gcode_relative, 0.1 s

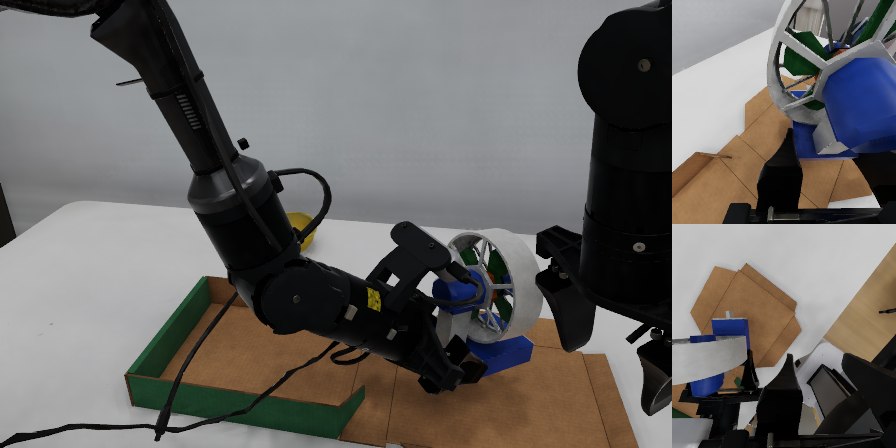R 175 -209 168, 10 -14 -98, -81 -59 0, 64. L 280 -101 78, 48 -66 -58, -80 -60 2, 64. Camera -167 -73 435, 88 18 -45, 20 -98 0

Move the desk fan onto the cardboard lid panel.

T1 G91 G1 X0.0 Y0.0 Z0.0 A0.0 B0.0 C0.0 S64.9
T2 G91 G1 X0.6 Y1.1 Z-22.1 A0.2 B0.0 C0.1 S23.0
